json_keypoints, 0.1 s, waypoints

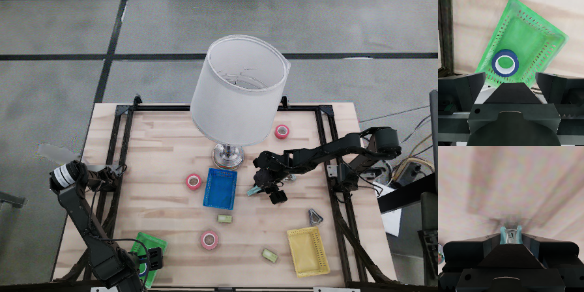R -14 -133 20, -22 52 -83, -93 -37 2, 25. L -291 284 105, 1 1 -100, 20 -98 0, 78. Camera -311 9 1052, 42 1 -91, 1 -100 -1
{"right": {"points": [13.2, -194.9, 119.1, 7.2, -124.7, 19.4, -34.3, -141.1, 20.4]}, "left": {"points": [-292.4, 282.7, 224.8, -280.7, 235.9, 104.6, -300.6, 331.4, 105.1]}}

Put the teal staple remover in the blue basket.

{"right": {"points": [12.8, -194.5, 137.1, -3.9, -127.9, 38.1, -22.6, -135.2, 38.4]}, "left": {"points": [-292.5, 283.1, 224.9, -280.9, 235.2, 104.9, -299.7, 332.1, 105.0]}}
